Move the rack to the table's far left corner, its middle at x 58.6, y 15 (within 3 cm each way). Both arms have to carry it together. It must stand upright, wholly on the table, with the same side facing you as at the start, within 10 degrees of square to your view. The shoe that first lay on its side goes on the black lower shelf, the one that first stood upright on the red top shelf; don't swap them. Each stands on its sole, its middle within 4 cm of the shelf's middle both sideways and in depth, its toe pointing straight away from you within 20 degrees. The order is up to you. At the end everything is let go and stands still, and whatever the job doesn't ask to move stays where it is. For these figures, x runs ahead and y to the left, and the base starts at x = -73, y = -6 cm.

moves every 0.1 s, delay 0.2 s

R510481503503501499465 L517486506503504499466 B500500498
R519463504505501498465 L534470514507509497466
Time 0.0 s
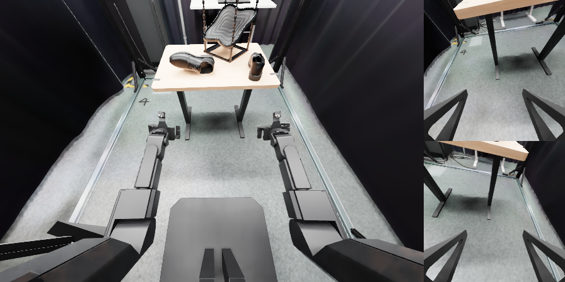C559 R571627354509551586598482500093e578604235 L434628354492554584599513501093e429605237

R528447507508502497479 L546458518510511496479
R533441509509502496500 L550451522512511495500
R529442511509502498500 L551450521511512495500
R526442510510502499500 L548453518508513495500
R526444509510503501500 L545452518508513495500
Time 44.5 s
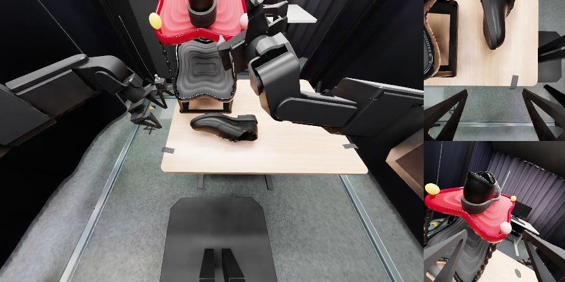C559 R516525349469482593588457520099e603542299 L453584327543590497502495400099e382534275

R528519491504497491500
R521518486508492490500
R520518489504495492500
R527521491503497491500 Le499495501
R519518484508491490500 Le499495501
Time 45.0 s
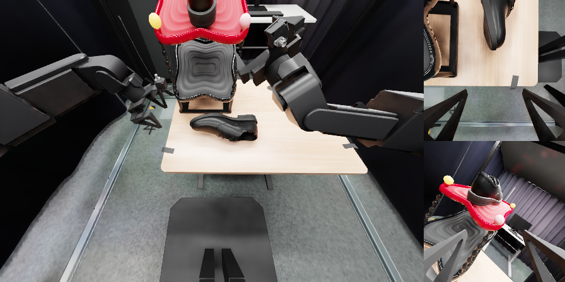C559 R528532344455475586575438521099e620539286 L453583327544590497502496400099e382533275

R519520489503496492500
R523523491503498491500 L510500500
R515521484508492490500 L523500499
R518524490504496492500e515500476 L524499497
R523527493503498491500e515500475 L530498494500504498500
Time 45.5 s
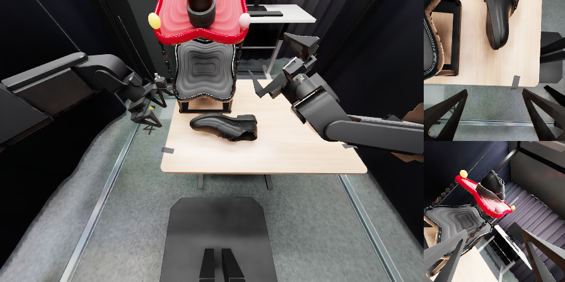C559 R530540338440471574563426522099e626538277 L450585330542591499507496400099e379534277

R518523486508494490500 L531498495
R518518491506497492500 L528499495500504499500
R521524492504498491500 L529498495500504499500
R515528483507493490500 L530497497
R516527487504496491500 L529497495501503498500
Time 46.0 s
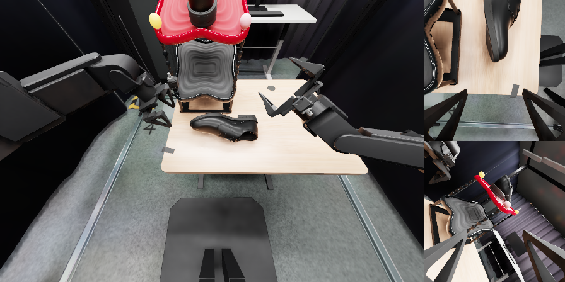C559 R541550329428473563547414517099e636534266 L464583328542591499507496400099e386534280

R519529489503497490500 L529497495501503498500
R517526484507493489500 L529498496e513496516
R517526488504496491500 L528499495500504499500e513495516
R518527490504497491500 L527497495501504500500
R514524486506494491500 L526498496
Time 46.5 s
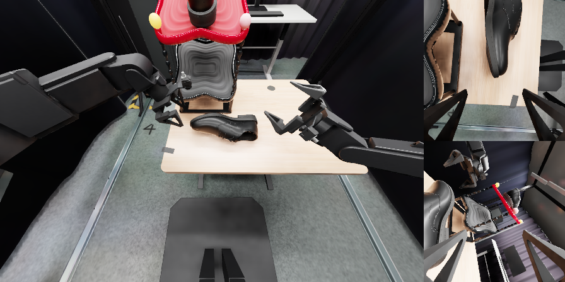C559 R547562322417479552531406512099e639533261 L474582328543590499506496400099e390535285

R516526488504496492500 L527498495500504499500
R512517494502499495500 L519499496500504499500
R510514495502499495500 L516498497
R508512492503497495500 L515499498
R510514493502498496500 L517498497e509494510
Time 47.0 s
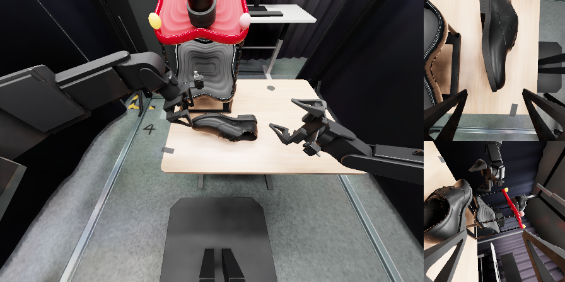C559 R551569317411484543521402506099e640533258 L480582328543590499506496400099e394535289

R509512494502499496500 L516498496e509492510
R507511495501499496500 L513498496
R507508496501499497500 L514499495
R507509496501499497500 L514499495
R506509495501499497500 L514499495
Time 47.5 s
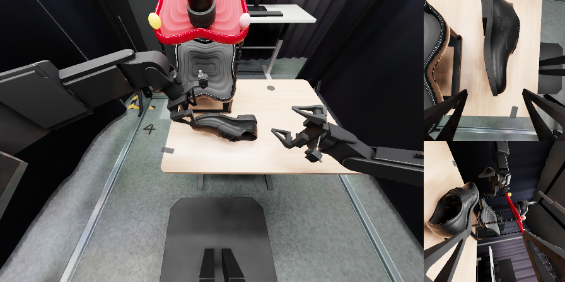C559 R550575316409487540515401503099e637535259 L480583329543590499506496400099e392535292

R506509495501499497500 L513499495
R505506497 L511499495
R505504499 L509499495
R503503499 L508499496
R503503499 L508499496
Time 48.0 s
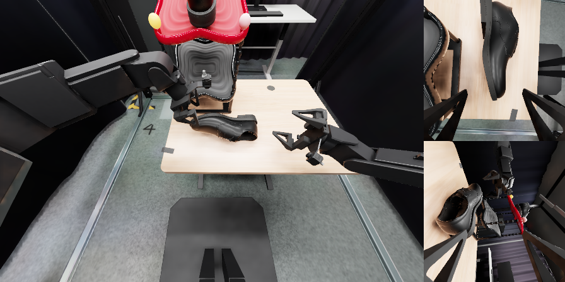C559 R551577314408489538513401502099e637535258 L482583329543590499505496400099e394535293

R503502499 L507499497
R503502499 L504499498
R502502499
R501502500
hold
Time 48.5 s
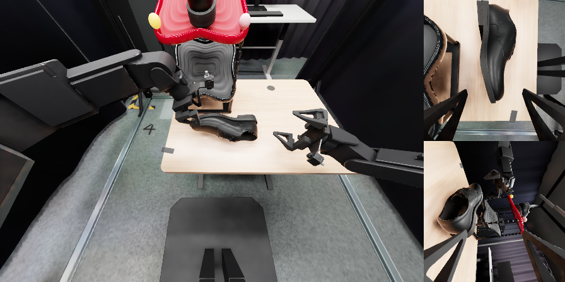C559 R552577314408489538512401502099e637534258 L484583328543590498503496400099e395535294

hold
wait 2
L508513499
L515526498
L517533495
L508529494497499502500
